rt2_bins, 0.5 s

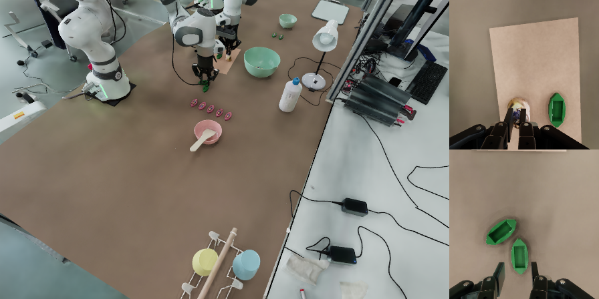R 371 -276 48, 0 0 -100, 98 19 0, 37. L 363 10 58, 0 -1 -100, -100 -3 0, 11. Camera 861 -1142 883, -21 53 -82, 89 45 6

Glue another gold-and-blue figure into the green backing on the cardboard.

0 128 128 128 128 128 128 148 94 125 117 128 128 129 255
